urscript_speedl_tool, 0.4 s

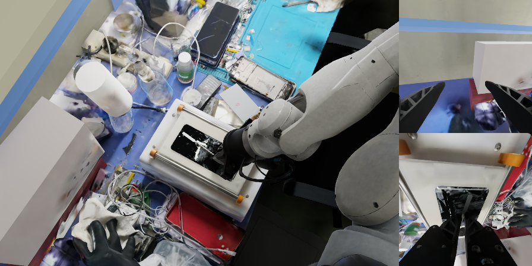R 37 882 283, -47 88 8, -42 -14 -90, 6. L -334 790 -45, -78 26 57, 59 -2 81, 82. Camera 1012, 0 93 35, 100 0 0

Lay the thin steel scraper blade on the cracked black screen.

speedl(in_tool([-0.002, 0.000, -0.004, 0.00, -0.02, 0.00]), a=5) # right
rq_move(201) # right
speedl(in_tool([0.000, 0.000, 0.000, 0.00, 0.00, 0.00]), a=5) # left
rq_move(0) # left
